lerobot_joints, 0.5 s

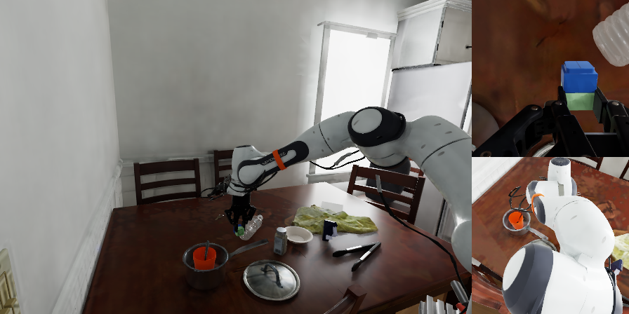R joints -42 56 40 -80 -36 122 -147, 708 -161 92, 1 1 -100, -47 -88 -1, 31. Camera 182 574 601, 59 -78 -22, -79 -61 3
{"j1.pos": -42.1, "j2.pos": 55.7, "j3.pos": 40.0, "j4.pos": -79.9, "j5.pos": -35.7, "j6.pos": 122.4, "j7.pos": -147.1, "grip.pos": 36}

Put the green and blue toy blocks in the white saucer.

{"j1.pos": -53.3, "j2.pos": 43.9, "j3.pos": 40.7, "j4.pos": -92.8, "j5.pos": -30.0, "j6.pos": 124.3, "j7.pos": -140.2, "grip.pos": 0}
